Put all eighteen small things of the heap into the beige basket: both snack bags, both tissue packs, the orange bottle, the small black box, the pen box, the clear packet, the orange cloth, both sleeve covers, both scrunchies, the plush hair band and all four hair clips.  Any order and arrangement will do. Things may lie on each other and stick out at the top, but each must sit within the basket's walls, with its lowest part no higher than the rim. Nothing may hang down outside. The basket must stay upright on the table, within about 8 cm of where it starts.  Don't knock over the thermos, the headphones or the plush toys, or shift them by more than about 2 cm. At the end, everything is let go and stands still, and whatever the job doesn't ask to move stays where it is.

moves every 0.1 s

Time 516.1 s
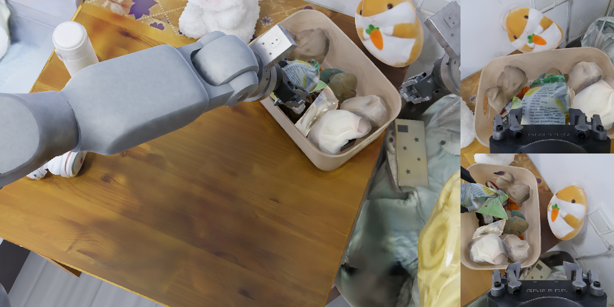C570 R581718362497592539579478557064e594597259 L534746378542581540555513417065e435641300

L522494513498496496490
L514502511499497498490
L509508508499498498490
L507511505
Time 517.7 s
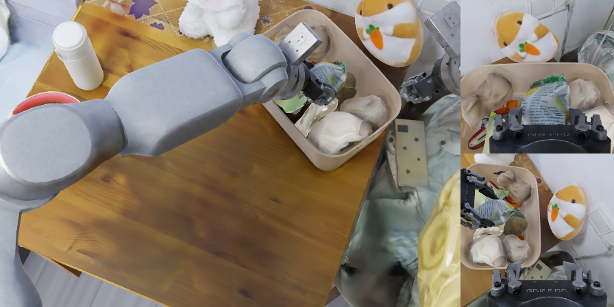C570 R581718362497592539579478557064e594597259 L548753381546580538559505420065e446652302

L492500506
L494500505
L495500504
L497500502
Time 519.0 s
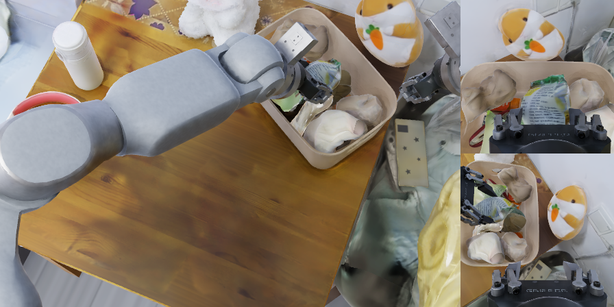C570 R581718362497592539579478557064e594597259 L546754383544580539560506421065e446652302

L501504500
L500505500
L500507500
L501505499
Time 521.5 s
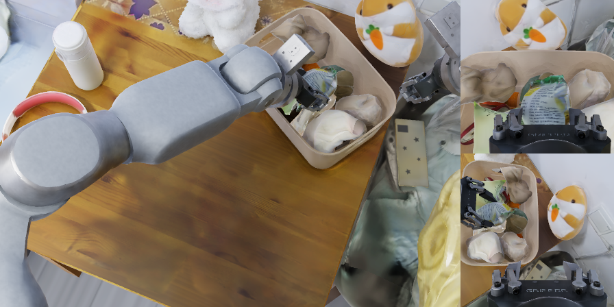C570 R581718362497592539579478557064e594597259 L546762383544581540560506421065e447659302

hold
hold
hold
hold
L500500500500500499516
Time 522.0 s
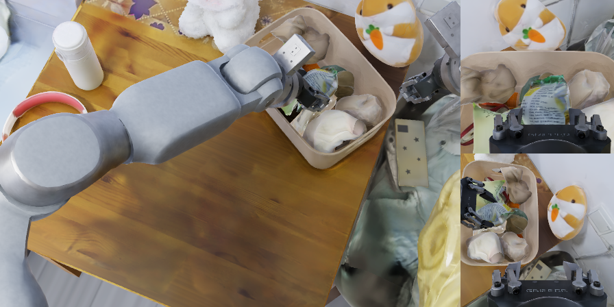C570 R581718362497592539579478557064e594597259 L546762383544580540560506420065e447659302

L500500500500500499516
L499500500500500499514
L499501500500500500505
hold
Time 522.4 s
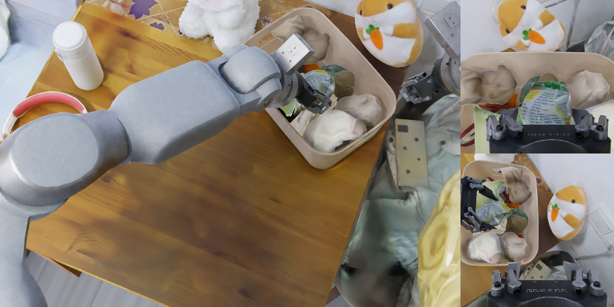C570 R581718362497592539579478557064e594597259 L546762383545580540560505420079e446659302

hold
hold
L493489495
L487477489
L480463484
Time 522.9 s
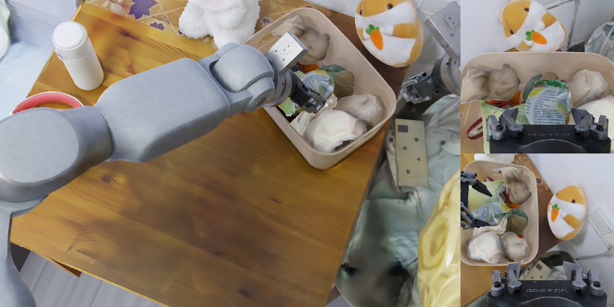C570 R581718362497592539579478557064e594597259 L543758381544580540561506421080e442655302

L478458477
L477456473
L477457471
L481464465
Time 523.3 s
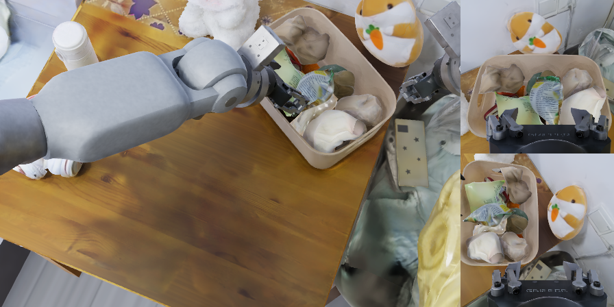C570 R581718362497592539579478557064e594597259 L531739372544580540561506421080e424641299

L484471461
L494486471
L500496487
L500500497
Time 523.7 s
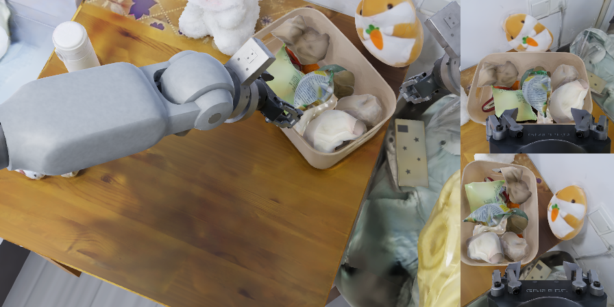C570 R581718362497592539579478557064e594597259 L529734364545580540560506420080e417637296

hold
hold
hold
hold
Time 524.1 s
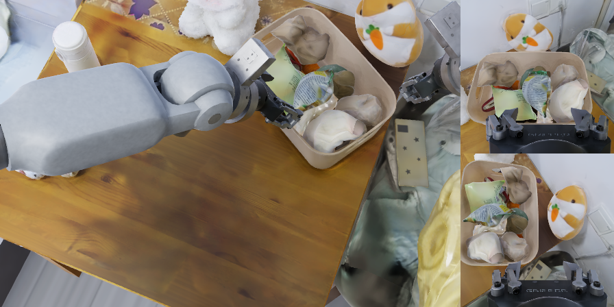C570 R581718362497592539579478557064e594597259 L528734363545580539560506420080e417637296

hold
hold
hold
hold
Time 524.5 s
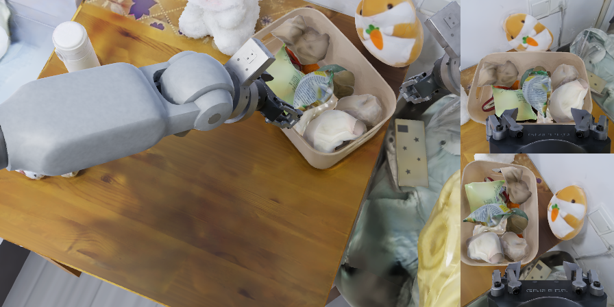C570 R581718362497592539579478557064e594597259 L528734363545580540560506420080e417637296

hold
hold
hold
hold
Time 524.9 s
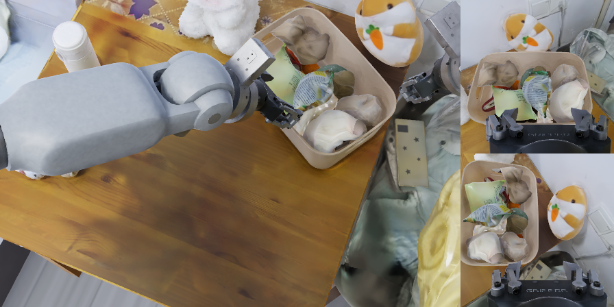C570 R581718362497592539579478557064e594597259 L528734363545580540560506420080e417637296

done
